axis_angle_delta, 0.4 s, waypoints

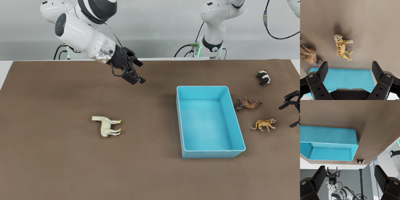R 467 -29 251, -6 70 -71, -100 -8 0, 88. L 597 575 101, 6 -46 -88, 99 10 2, 88. Camera 1049 -42 888, -58 5 -81, 4 100 3

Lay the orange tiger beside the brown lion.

right position: 0.0 0.0 0.0; rotation: -0.20 0.74 -0.64 0.2
left position: -1.5 0.7 2.6; rotation: 0.50 0.86 0.11 3.0
